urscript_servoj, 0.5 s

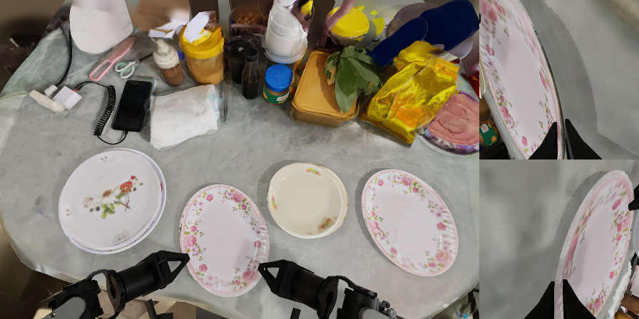R joints 4 -40 45 118 67 18 37, 333 22 26, 26 70 -67, 24 62 74, 7. L joints -25 57 -16 -117 -62 -29 20, 346 204 25, 33 -65 -68, -30 61 -73, 7. Camera 376 74 640, 33 2 -94, 2 -100 -1
servoj([0.0667, -0.6941, 0.7771, 2.0549, 1.1708, 0.3089, 0.6469]) # right
rq_move(234) # right
servoj([-0.4333, 0.9906, -0.2879, -2.0349, -1.0778, -0.4977, 0.3514]) # left
rq_move(235) # left

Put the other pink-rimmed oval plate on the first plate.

servoj([0.0638, -0.6941, 0.7716, 2.0834, 1.1608, 0.3000, 0.6726]) # right
rq_move(255) # right
servoj([-0.4558, 1.0163, -0.2591, -2.0674, -1.0511, -0.4893, 0.3505]) # left
rq_move(255) # left
